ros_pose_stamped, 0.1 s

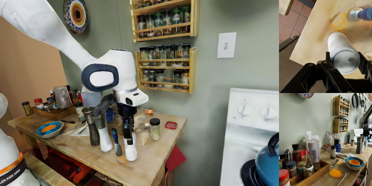R 328 -286 112, -2 1 -100, 87 49 -1, 48. Camera -53 -612 467, 78 54 -32, 54 -84 -9
pose: {position: {x: 0.3275, y: -0.2863, z: 0.1122}, orientation: {x: -0.504, y: -0.864, z: -0.001, w: 0.013}}
gripper: {position: 0.0483}

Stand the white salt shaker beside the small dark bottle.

pose: {position: {x: 0.3289, y: -0.2882, z: 0.1065}, orientation: {x: -0.501, y: -0.866, z: 0.000, w: 0.001}}
gripper: {position: 0.0090}
